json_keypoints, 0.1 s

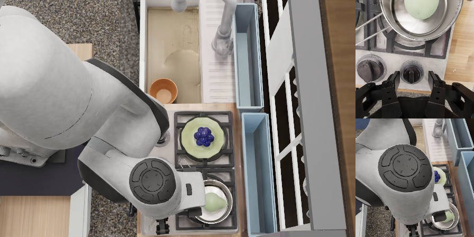R 281 -183 37, 0 0 -100, 12 -99 0, 48. Camera 318 -285 1027, 0 29 -96, 100 -1 0
{"arm": {"points": [281.2, -182.7, 157.4, 277.4, -149.1, 37.3, 285.2, -216.5, 37.4]}}

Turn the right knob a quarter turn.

{"arm": {"points": [279.1, -180.2, 157.1, 274.6, -146.3, 37.2, 282.5, -213.4, 37.0]}}
